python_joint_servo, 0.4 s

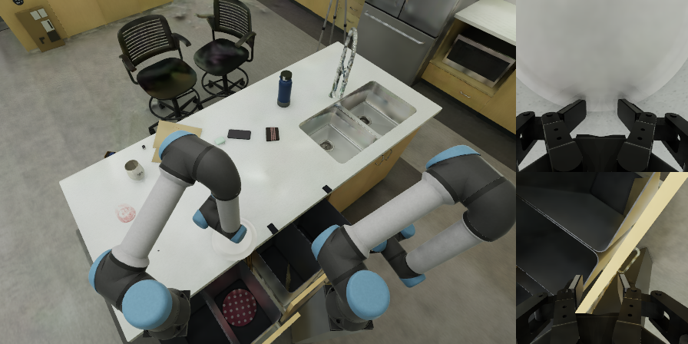R joints -246 -31 137 -176 -79 -46, 273 -470 48, 4 39 -92, -38 -85 -37, 40. L joints -215 -27 119 -183 -90 127, 454 144 23, 0 0 -100, -31 95 0, 40. Camera -127 4 1338, 55 -2 -84, -4 -100 0
right.servo_j([-4.296, -0.541, 2.393, -3.074, -1.374, -0.795])
right.gripper.move(0.040)
left.servo_j([-3.756, -0.471, 2.085, -3.186, -1.569, 2.213])
left.gripper.move(0.040)

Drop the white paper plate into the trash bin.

right.servo_j([-4.417, -0.526, 2.347, -2.978, -1.341, -0.877])
left.servo_j([-3.824, -0.469, 2.161, -3.266, -1.570, 2.144])
